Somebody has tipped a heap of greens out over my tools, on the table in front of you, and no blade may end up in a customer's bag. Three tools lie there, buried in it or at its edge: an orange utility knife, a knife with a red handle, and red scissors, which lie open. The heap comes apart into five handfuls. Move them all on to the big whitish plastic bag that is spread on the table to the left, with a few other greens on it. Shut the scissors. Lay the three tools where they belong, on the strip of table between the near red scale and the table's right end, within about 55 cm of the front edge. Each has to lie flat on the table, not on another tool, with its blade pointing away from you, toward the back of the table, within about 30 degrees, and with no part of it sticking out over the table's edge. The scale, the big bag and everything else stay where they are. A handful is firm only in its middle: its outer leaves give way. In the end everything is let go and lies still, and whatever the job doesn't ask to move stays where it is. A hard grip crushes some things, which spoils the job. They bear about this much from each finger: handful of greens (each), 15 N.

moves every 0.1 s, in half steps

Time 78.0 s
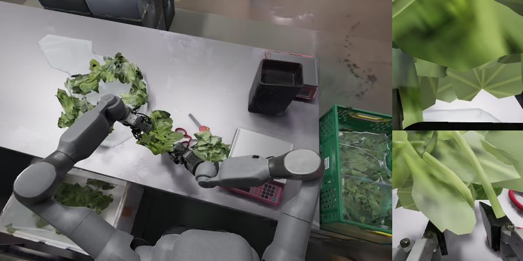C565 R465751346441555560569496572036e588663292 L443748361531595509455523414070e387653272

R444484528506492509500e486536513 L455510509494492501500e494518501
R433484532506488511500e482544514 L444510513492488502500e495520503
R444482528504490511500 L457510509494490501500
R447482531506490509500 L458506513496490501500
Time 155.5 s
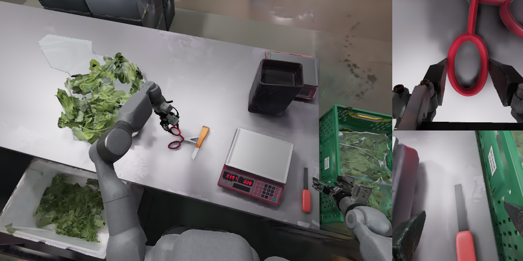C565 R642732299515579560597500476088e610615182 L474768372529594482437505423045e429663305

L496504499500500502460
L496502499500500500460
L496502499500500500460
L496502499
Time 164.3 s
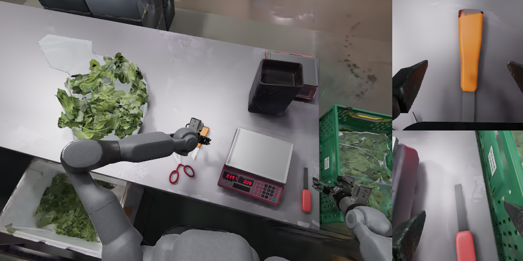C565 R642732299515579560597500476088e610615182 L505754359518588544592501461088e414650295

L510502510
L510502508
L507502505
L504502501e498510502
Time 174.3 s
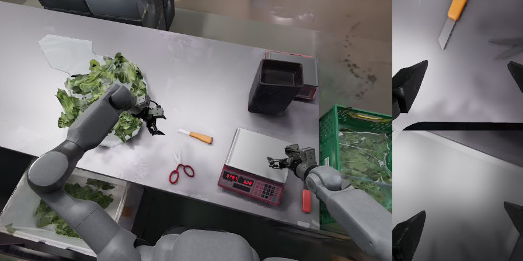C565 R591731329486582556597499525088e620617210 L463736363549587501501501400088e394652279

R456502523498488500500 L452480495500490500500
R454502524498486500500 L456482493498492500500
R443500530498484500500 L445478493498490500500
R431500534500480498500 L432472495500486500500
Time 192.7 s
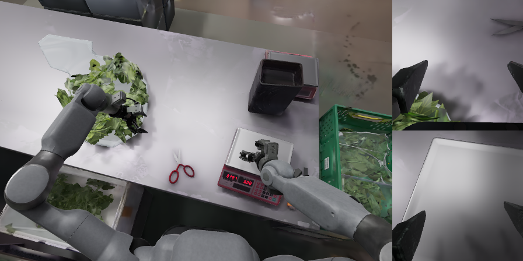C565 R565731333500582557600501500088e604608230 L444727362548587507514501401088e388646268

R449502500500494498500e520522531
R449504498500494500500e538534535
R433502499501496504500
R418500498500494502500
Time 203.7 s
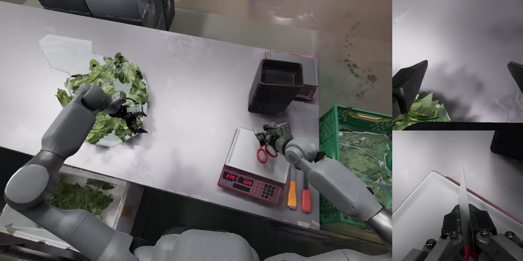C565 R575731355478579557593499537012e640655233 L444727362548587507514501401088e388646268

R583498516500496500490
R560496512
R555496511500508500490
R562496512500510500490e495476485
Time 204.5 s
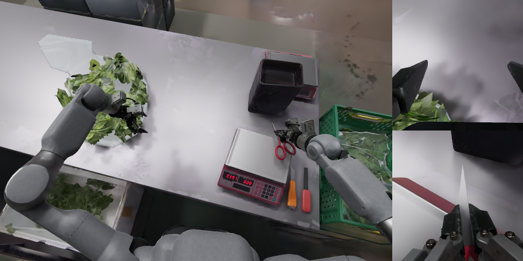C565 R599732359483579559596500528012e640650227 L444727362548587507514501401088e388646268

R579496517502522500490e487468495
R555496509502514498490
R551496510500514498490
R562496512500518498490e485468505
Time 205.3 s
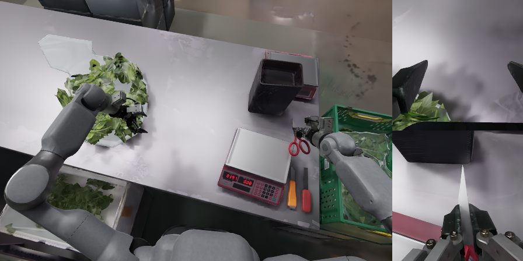C565 R622731363497579561600501504012e636641228 L444727362548587507514501401088e388646268

R578496515500522498490e475462519
R555498507499512496490
R553496510502514498490
R562500514502518500490e480478520
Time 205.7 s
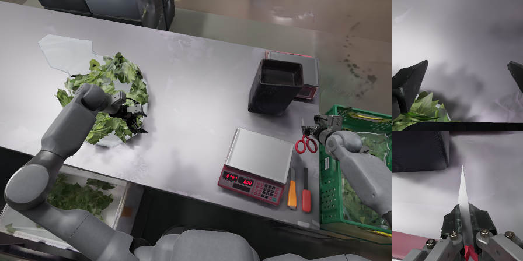C565 R634731364504579561600501493012e633637230 L444727362548587507514501401088e388646268

R577502515500522498490e475474529
R553502508499514496490
R544520507500512498490
R547540509500514500490e490502533
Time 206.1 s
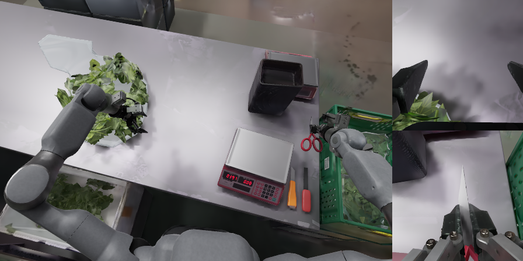C565 R645734366511579561598500481012e630635235 L444727362548587507514501401088e388646268

R549544509500514498490e489502537
R529556502498506498490
R513568502
R506576499
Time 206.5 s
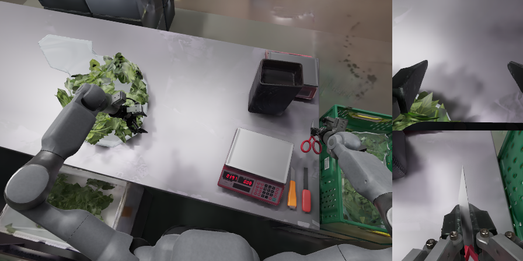C565 R651745367514579560597499477012e630638241 L444727362548587507514501401088e388646268

R502576500
R500570500
R498562500
R498538500
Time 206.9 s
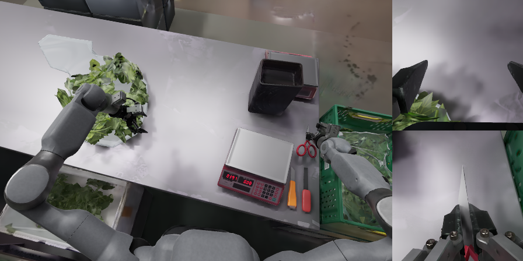C565 R651758366514579559597499477012e630643246 L444727362548587507514501401088e388646268

R498530500
R499526504
R498528502
R498520502
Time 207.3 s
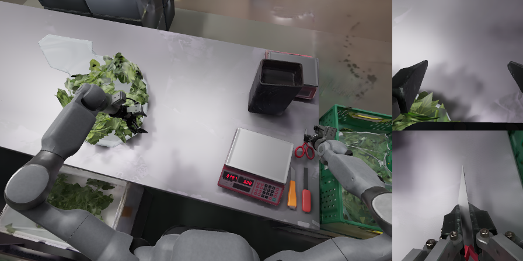C565 R651763366514579559597500477012e631645248 L444727362548587507514501401088e388646268

R498514502
R498512502
R497512505
R497512505
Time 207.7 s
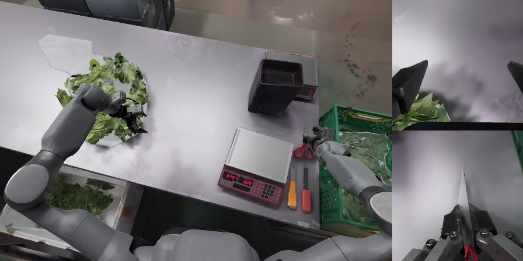C565 R652766366514579559597500477012e631647249 L444727362548587507514501401088e388646268

R497510505
R497510505
R497506505
R496502503502500500522
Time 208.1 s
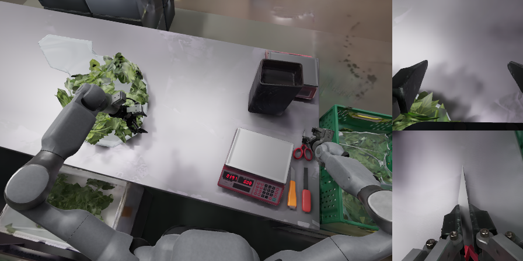C565 R652768366514579559597500477012e631648250 L444727362548587507514501401088e388646268

R497498505502500500522
R496498503500500500519
R496498503500500500507
hold
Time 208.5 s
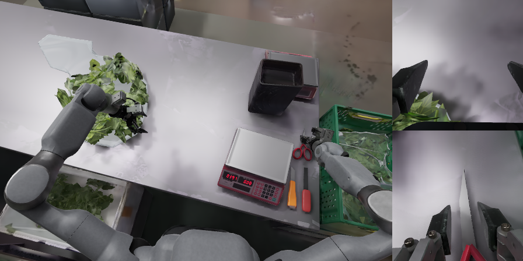C565 R651768367515579560597500477032e631648250 L444727362548587507514501401088e388646268

hold
hold
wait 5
R497502484500500500540
R496502468500500500540
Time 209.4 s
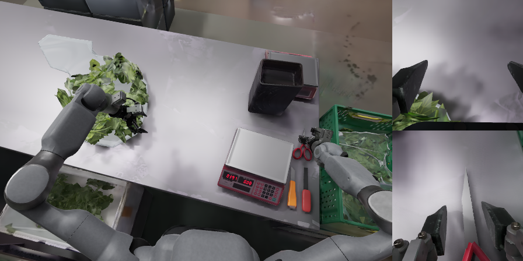C565 R650768365515579560597499477051e631647249 L444727362548587507514501401088e388646268

R495504456500500500540
R497504454500500500528
R496502472500500500516
R497502476500500502508
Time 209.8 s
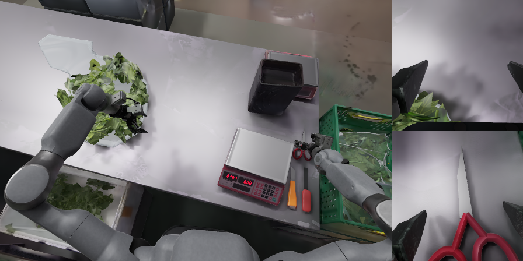C565 R649768359514579559597499477087e633646243 L444727362548587507514501401088e388646268

R497500476
R500504471
R500502480
R501500484
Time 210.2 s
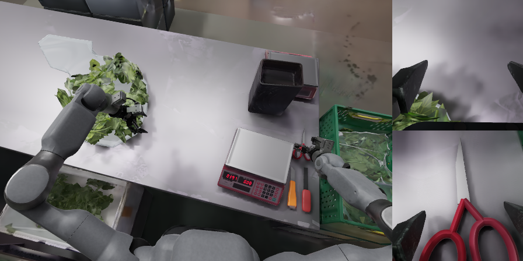C565 R649769354514579560597500478088e635646240 L444727362548587507514501401088e388646268

R499500486
R501500485
R501502485
R501502485
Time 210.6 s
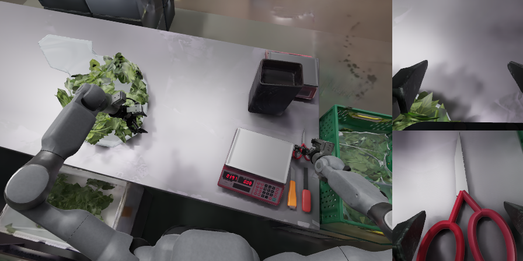C565 R648769352514579560597500478088e635645238 L444727362548587507514501401088e388646268

R499502486
R500500492
R501500496500502500474
R504500497500502500474
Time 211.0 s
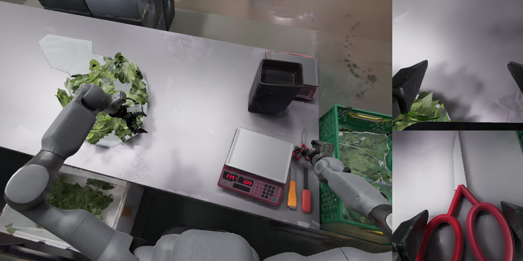C565 R648769350514579559597499477075e636645237 L444727362548587507514501401088e388646268

R502500500500500500480
R502500500500500500494
hold
hold
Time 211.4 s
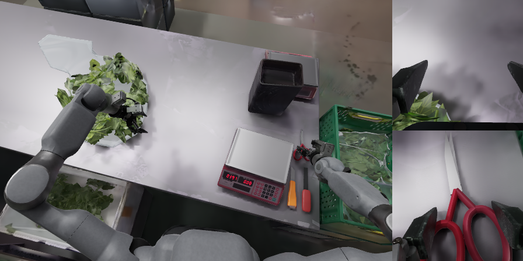C565 R648769351515579560597499477064e636645237 L444727362548587507514501401088e388646268

hold
R500500498500500500525
R500500498500500500525
R500500500500500500519
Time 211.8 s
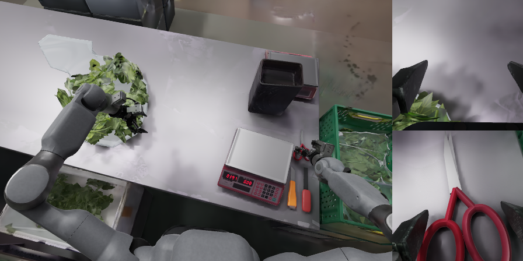C565 R648769350515579559597499477085e636645236 L444727362548587507514501401088e388646268

R500500502500500500506
hold
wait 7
R500478498
R500458498
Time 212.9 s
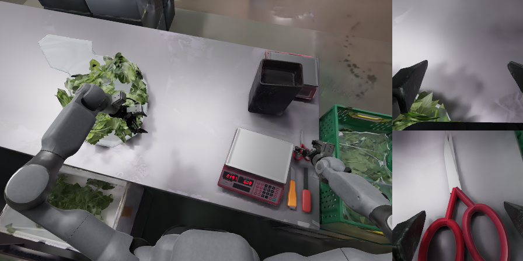C565 R648767350514580559597500477088e635644235 L444727362548587507514501401088e388646268

R498432492
R496420480
R494404471
R493396465
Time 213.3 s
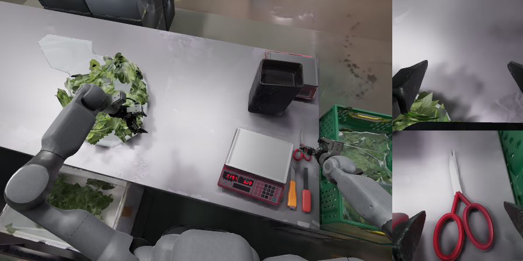C565 R647752345514580559597500477088e634637225 L444727362548587507514501401088e388646268

R493394465
R495396466
R496418472
R498436478
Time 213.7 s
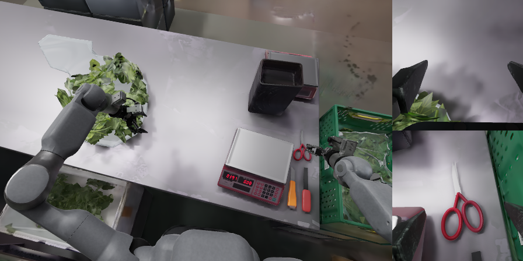C565 R645735339514579559597500477088e630629213 L444727362548587507514501401088e388646268

R500468488
R501486496e487484497
Re491488504
hold
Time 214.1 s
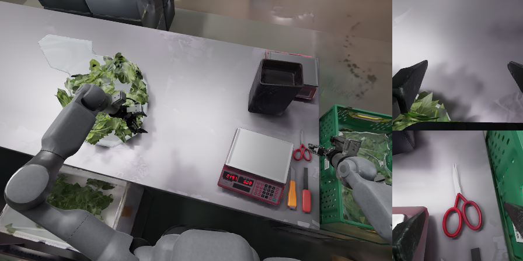C565 R645731338514579560597500477088e628626211 L444727362548587507514501401088e388646268

hold
hold
hold
hold
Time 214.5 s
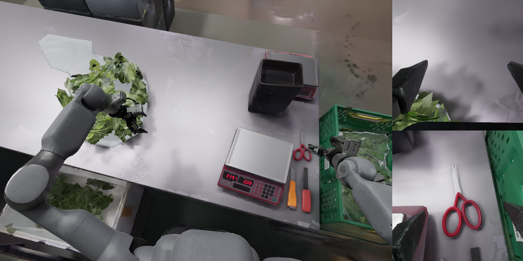C565 R645732338514579559597500477088e628626211 L444727362548587507514501401088e388646268

hold
hold
hold
hold
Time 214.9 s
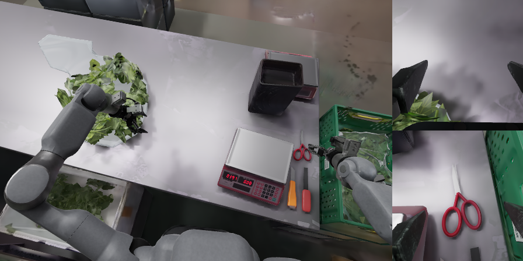C565 R645732338515579559597499477088e628626211 L444727362548587507514501401088e388646268

hold
hold
hold
hold
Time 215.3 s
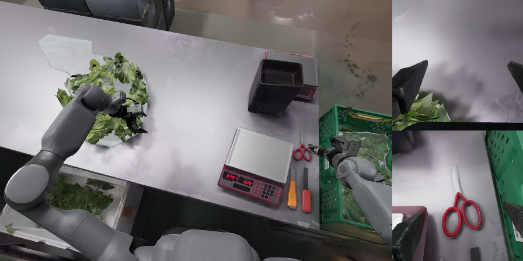C565 R645732338515579559597499477088e628626211 L444727362548587507514501401088e388646268

done
